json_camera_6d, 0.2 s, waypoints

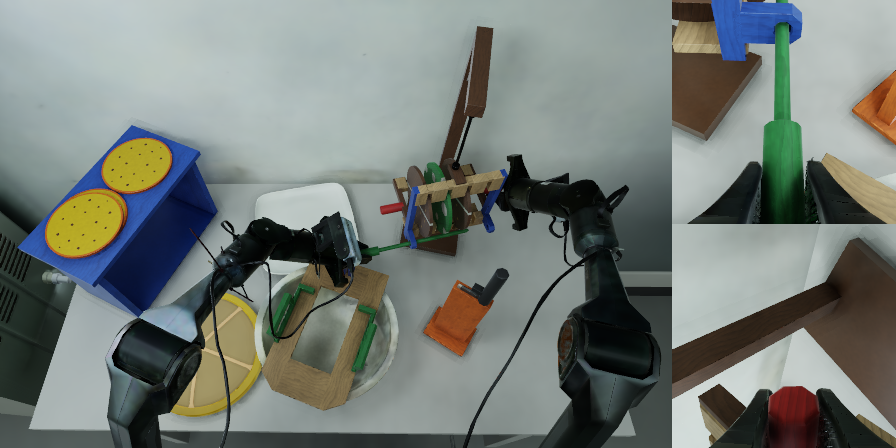R 317 -73 912, -36 -19 91, 17 95 27, 17. L 52 58 877, 82 12 56, 21 84 -50, 16. Camera 944, -2 -51 -86
{"right": {"position": [0.317, -0.073, 0.912], "rotation": [0.917, -0.255, 0.308, 0.174, 0.948, 0.268], "gripper": 0.017}, "left": {"position": [0.052, 0.058, 0.877], "rotation": [0.529, -0.528, -0.665, 0.210, 0.840, -0.500], "gripper": 0.016}}

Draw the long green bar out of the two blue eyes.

{"right": {"position": [0.317, -0.074, 0.912], "rotation": [0.916, -0.256, 0.308, 0.174, 0.948, 0.268], "gripper": 0.000}, "left": {"position": [0.011, 0.065, 0.873], "rotation": [0.531, -0.517, -0.671, 0.201, 0.846, -0.493], "gripper": 0.000}}
